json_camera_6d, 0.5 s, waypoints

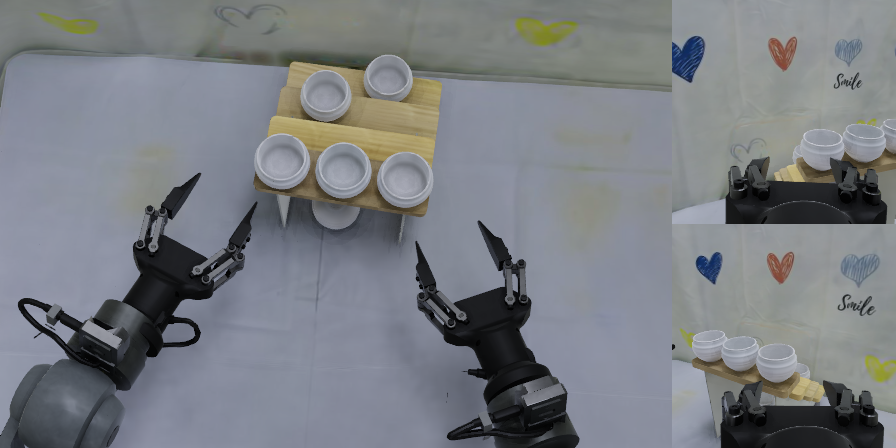R 121 16 1159, -30 -78 54, 95 -31 8, 71. L -120 -31 1171, 46 -76 47, 88 46 -13, 70. Camera 1355, 0 -26 -97
{"right": {"position": [0.121, 0.016, 1.159], "rotation": [-0.101, -0.538, -0.837, 0.947, -0.309, 0.084], "gripper": 0.071}, "left": {"position": [-0.120, -0.031, 1.171], "rotation": [0.118, -0.470, -0.875, 0.881, 0.455, -0.125], "gripper": 0.070}}

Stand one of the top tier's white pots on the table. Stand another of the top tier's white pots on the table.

{"right": {"position": [0.092, -0.011, 1.166], "rotation": [-0.083, -0.492, -0.867, 0.944, -0.317, 0.089], "gripper": 0.070}, "left": {"position": [-0.088, -0.037, 1.173], "rotation": [0.137, -0.467, -0.873, 0.852, 0.506, -0.137], "gripper": 0.070}}
